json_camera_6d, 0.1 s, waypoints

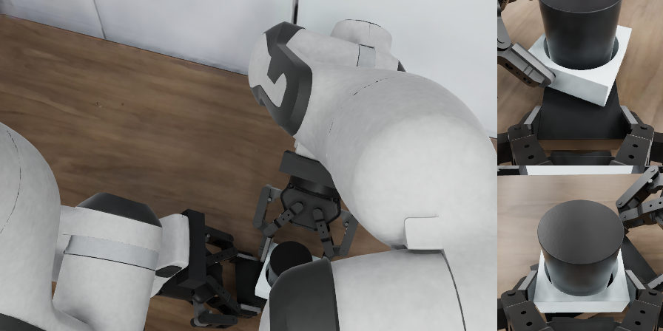R 61 135 831, -27 95 18, -94 -30 17, 69. L 0 169 847, 77 29 57, 6 86 -51, 63. Camera 833, 0 -52 -86
{"right": {"position": [0.061, 0.135, 0.831], "rotation": [-0.215, 0.118, -0.969, -0.939, -0.297, 0.172], "gripper": 0.069}, "left": {"position": [0.000, 0.169, 0.847], "rotation": [0.633, -0.431, -0.643, 0.060, 0.856, -0.514], "gripper": 0.063}}

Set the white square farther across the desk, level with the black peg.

{"right": {"position": [0.062, 0.104, 0.783], "rotation": [-0.215, 0.127, -0.968, -0.941, -0.294, 0.170], "gripper": 0.029}, "left": {"position": [-0.001, 0.171, 0.850], "rotation": [0.637, -0.436, -0.636, 0.072, 0.855, -0.514], "gripper": 0.023}}
